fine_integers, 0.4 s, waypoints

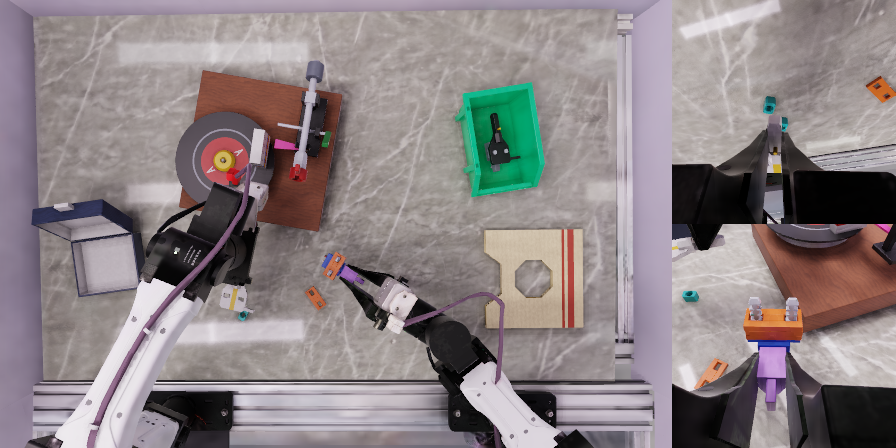R 270 -17 98, 51 85 -12, 86 -52 -2, 20. L 284 172 99, 0 -6 -100, -22 -97 6, 10. Camera 359 1 856, 0 1 -100, 0 -100 -1
27001,-1696,9776,-17096,-9501,-15015,2010,28352,17169,9902,30658,-3430,128,964

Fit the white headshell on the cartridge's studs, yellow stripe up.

27011,-1705,9779,-17099,-9497,-15022,0,29455,12563,12500,30359,5351,-1281,0
